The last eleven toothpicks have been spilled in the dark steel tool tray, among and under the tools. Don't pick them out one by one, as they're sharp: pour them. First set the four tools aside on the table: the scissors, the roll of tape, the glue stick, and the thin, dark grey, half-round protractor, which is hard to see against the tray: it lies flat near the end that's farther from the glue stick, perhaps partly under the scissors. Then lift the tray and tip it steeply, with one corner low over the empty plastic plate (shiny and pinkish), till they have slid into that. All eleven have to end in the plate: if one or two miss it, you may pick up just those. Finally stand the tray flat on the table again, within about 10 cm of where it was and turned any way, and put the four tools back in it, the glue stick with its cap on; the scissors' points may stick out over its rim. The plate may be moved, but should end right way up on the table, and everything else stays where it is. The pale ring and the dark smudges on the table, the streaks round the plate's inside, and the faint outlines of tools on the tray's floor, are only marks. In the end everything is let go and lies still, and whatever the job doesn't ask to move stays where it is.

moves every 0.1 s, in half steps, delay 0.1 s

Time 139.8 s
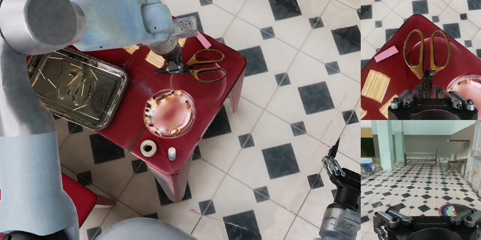C574 R613763312540524588591498459104e537763168 L505790370522598503513500401023e444648330

L505532503
L509524503
L509518505
L507514503
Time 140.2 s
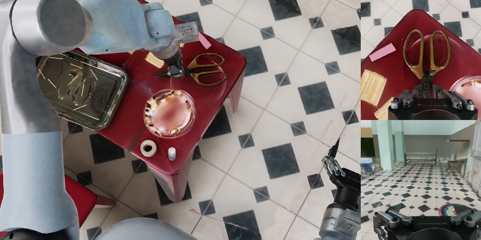C574 R613763312540524588591498459104e537763168 L505797370521598503514500401023e446653332

L507512503
L507510503
L507510505
L507510505
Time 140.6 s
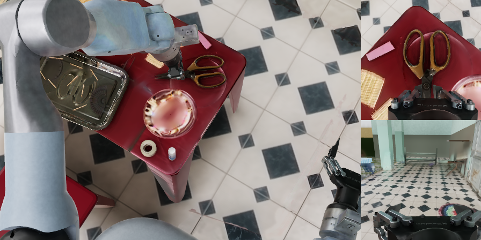C574 R613763312540524588591498459104e537763168 L505800370521598503514500401023e447655332

L507504503
L507500503
L506500501
L506500501
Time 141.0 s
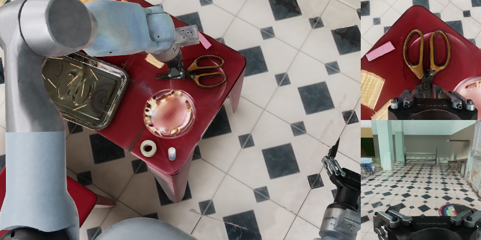C574 R613763312540524588591498459104e537763168 L506800370522598503514500401023e447656332

L504500499
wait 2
L502500500500500500517
L502500500500500500517
L502500500500500500514
hold
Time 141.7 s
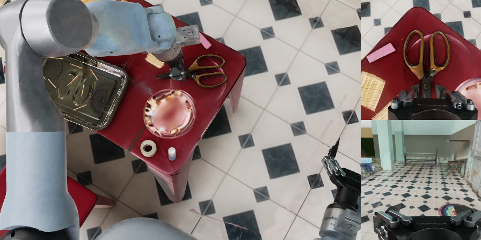C574 R613763312540524588591498459104e537763168 L506800371522598503514501401036e448656332

hold
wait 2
L496458499
L493418497500498500500
L475418498502486500500
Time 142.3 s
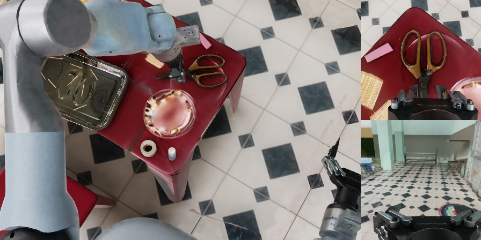C574 R613763312540524588591498459104e537763168 L506796369521598503514500401038e446653332

L454444490500476500500
L431478475498470500509
L429488476500468500509e448470479
L448496479500478500507e475474484
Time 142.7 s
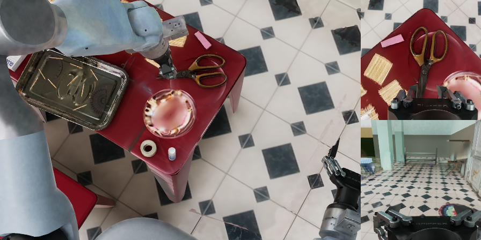C574 R613763312540524588591498459104e537763168 L497787367521598507531500405042e435645327

L448494483500480502507
L438494482500472500506
L446498481500476500500
L448498479500476500505e469484483
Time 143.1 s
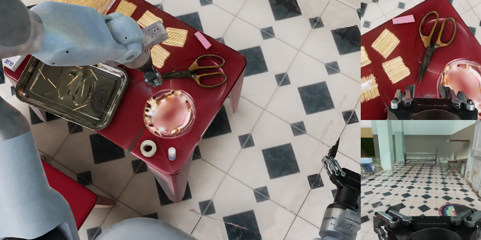C574 R613763312540524588591498459104e537763168 L486787363519598510547500412051e428641324

L439496478500472500500e466480479
L446498483500478502500
L448500481498478500500
L442498480500472500500
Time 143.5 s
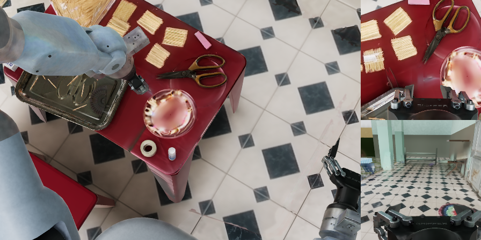C574 R613763312540524588591498459104e537763168 L475787358517598513562500422055e420639320

L446500483500476500500
L452502480500478500506
L440502482502472500506
L450504480500478500500
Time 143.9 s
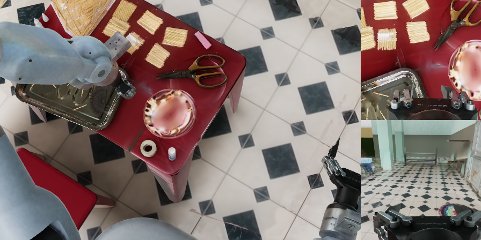C574 R613763312540524588591498459104e537763168 L465787355514598516574500433058e413638317

L452504480498478498500
L451504484500476498500
L448508483500476500500e477496482
L474502490500486500500e492494491
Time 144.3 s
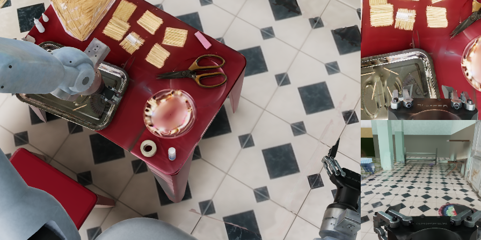C574 R613763312540524588591498459104e537763168 L455789351511598517584500446061e406639313

L477502494500490500500
L475500494502488500500
L474504492500488500500
L480502491500490500500
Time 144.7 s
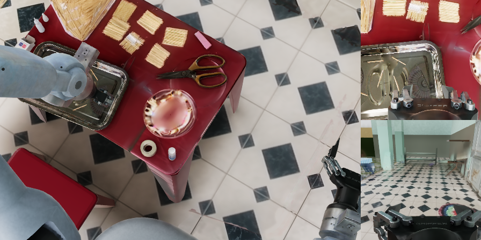C574 R613763312540524588591498459104e537763168 L450789349510598518589500454061e404638311

L483500497500492500500
L485502496500492500500
L485502496500492500500
L485502496502494500500
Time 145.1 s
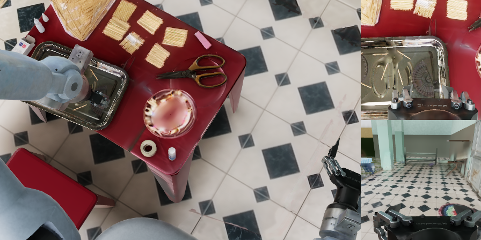C574 R613763312540524588591498459104e537763168 L447790348508598518591500459061e403638310

L487500496502494500500
L491500497
hold
hold
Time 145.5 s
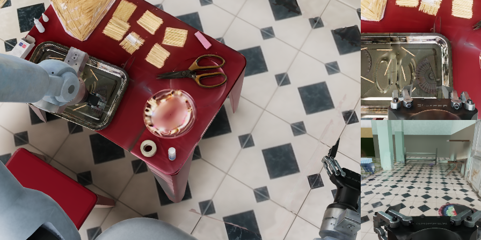C574 R613763312540524588591498459104e537763168 L445790347508598519592500461061e402638310

hold
L504516511
L507532519
L508534521
L507528517
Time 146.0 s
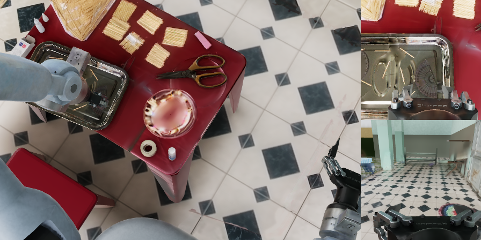C574 R613763312540524588591498459104e537763168 L446794349508598519592500462061e402642311

L507522515
L504518511
L502516512
L502514510
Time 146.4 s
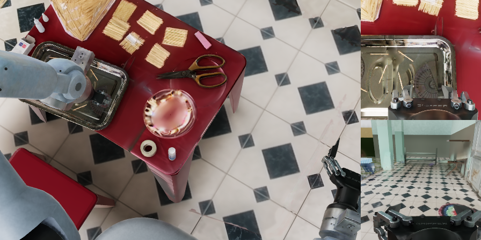C574 R613763312540524588591498459104e537763168 L447798352508598519592500462061e403646314

L501512506
L503510504
L502508502
L500506502
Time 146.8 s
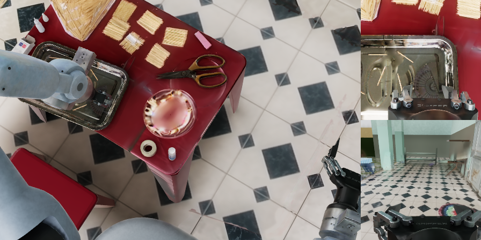C574 R613763312540524588591498459104e537763168 L447800352508598519592500462061e403648316

L498506502
L498508500
L498508498
L500500500
